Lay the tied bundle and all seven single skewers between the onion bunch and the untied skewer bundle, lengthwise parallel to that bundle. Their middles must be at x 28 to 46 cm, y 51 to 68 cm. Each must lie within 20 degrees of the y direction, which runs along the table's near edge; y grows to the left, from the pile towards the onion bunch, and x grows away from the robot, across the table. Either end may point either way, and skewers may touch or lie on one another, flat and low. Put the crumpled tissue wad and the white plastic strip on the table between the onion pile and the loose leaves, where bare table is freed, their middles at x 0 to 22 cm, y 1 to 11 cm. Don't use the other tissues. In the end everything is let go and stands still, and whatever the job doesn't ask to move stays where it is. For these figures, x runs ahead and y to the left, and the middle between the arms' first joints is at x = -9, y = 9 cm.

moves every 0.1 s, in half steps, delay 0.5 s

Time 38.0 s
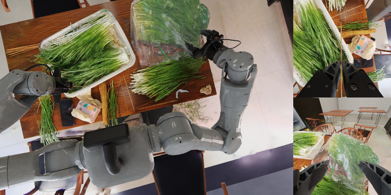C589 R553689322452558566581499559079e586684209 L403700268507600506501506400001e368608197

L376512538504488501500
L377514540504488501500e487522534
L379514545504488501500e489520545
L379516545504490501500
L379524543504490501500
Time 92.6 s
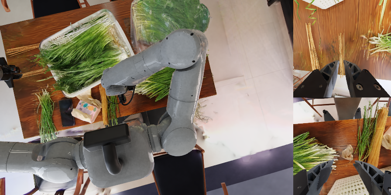C589 R476724269501600494401500489058e540616282 L331721286498599516519516403013e360629208

R625498517495550503505 L626486463496542489507
R623504499495552503500 L625490460496544491510
R616510483497554505500 L625492458494544491507
R602516462498554508500e572728298 L623494456493546494508e507470506
R605522448500560510500e532628284 L622498453493550494506e511450518
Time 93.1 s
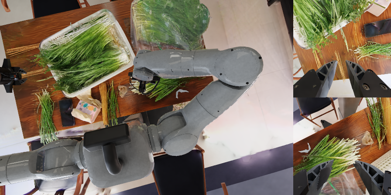C589 R505720278498599490404501526060e572623266 L356710278511599512491513401026e359629194

R645548428498566502500e508562261 L619504449490554498506
R671568413495570493500e486526250 L617510446490556500500
R642592413494558491500e472498306 L619516445490560500500
R576602430493536496500 L618520442489564502500
R530584455494518501500 L616526440489566504500
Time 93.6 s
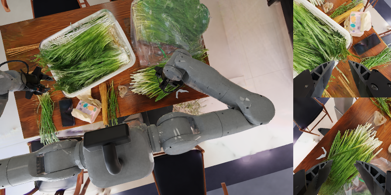C589 R528722277488599491419496559062e595652232 L389708267521598500452510413039e360627193

R515562468496510501500 L614532442491568504500
R505530485e489522483 L594566458495560505500
R502510490e491524486 L577596473499552506500
L548612485497536504500e540556625
L525616499500522500500e523578597
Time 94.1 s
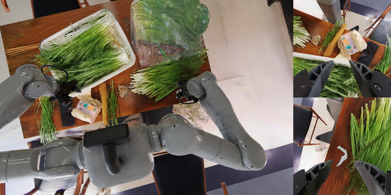C589 R554743262488599494448499585062e593659197 L420711254515597482414504449042e367616210

L513594505500510498500
L506568499498508500500
L502534500
L500512498
hold
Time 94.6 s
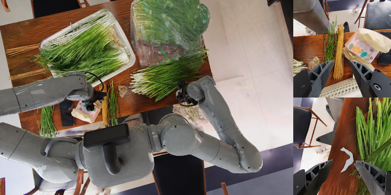C589 R554747260487599494450499586062e591661195 L436734251503598480401500487042e378616239

hold
hold
R500500502 L500504498
R500502502 L500506498
R500504502 L500506498
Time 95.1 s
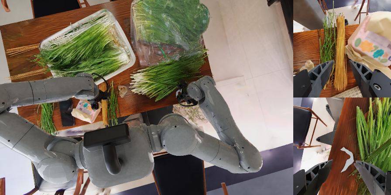C589 R554747260488599493450499586062e591662195 L437742252503598479400500490042e380624246

R502504502500498500500 L500506498
R501504504 L500506498
R499504504 L500506498
R499504504 L500506498
L500504498
L500504498
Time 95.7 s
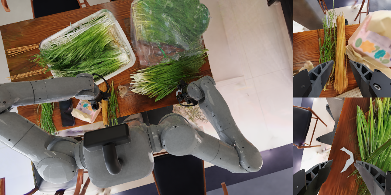C589 R554747260488599493449500586062e591662195 L437744251503598479400501491042e381624247

R500502502500498500500 L500506500
R499504504 L500508498
R502504502e498510502 L500506498
R502504502e498510500 L500506498500502500500
R500504502 L500506500
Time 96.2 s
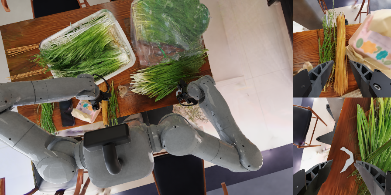C589 R554748261488599493449500586062e592662196 L437745251503598479400501491042e381625248

R500504502500498500500 L500506498
L500506498
R500504502 L500508498
R500504502 L500508500
R500504500 L500506500
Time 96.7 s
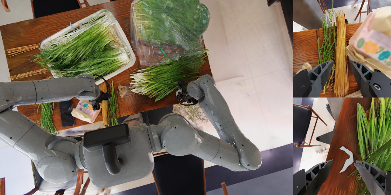C589 R555749261488599493448500585062e592663196 L437746251502598479400501491042e381626248

R500504500 L500506500
R500504500 L498506498e511494508
R502504502 L498506498e513494509
R500504502 L498504502
R500504500 L500504502
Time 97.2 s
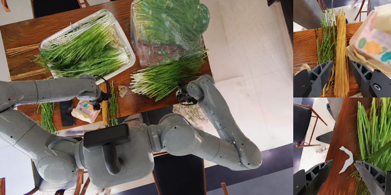C589 R555750262488599493447500585062e592663197 L438748250502598479400501491042e382627249

R500504500 L500506500
R500504500 L500506498
R500504500 L500506500
R500504500 L500506500
L498506500
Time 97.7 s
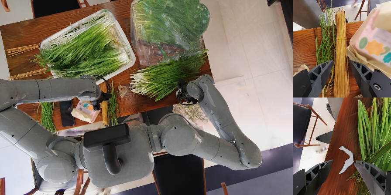C589 R555751262488599493447500585062e592663197 L437749250502598479400501491042e383627250

R500504502 L498504500e513494509
R500506502 Le514490509
R500506500
R500506500
R500504500
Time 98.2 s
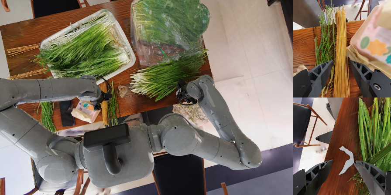C589 R555752262488599493447500585062e592663198 L437750250502598479400501491042e384627251

R500504502
R500506502
R500506502
R498504502
R498504502
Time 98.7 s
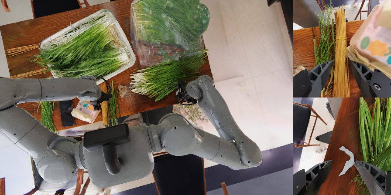C589 R555753262488599493447500585062e592663198 L437750250502598479400501492042e385626252

R500500500
hold
hold
hold
R498502500
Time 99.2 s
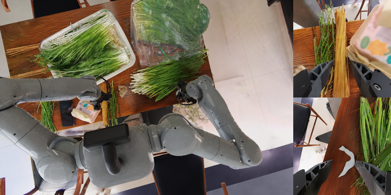C589 R555754262488599493447500585062e592663198 L437750250502598479400501491042e385626252

hold
hold
hold
hold
hold
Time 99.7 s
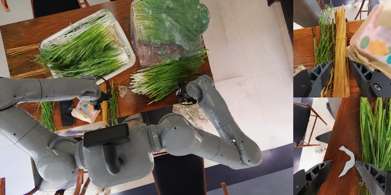C589 R555754262488599493447500585062e592663198 L437750250502598479400501491042e385626252

R500502500500500500460 L500500500500500500460
R500502500500500500460 L500500500500500500460
R502500500500500500460 L500500500500500500470
R502500500500500500460 L500500500500500500470
R502500500500500498460 L500500500500500500470
R502500500500500498460
R500482500 L500486498
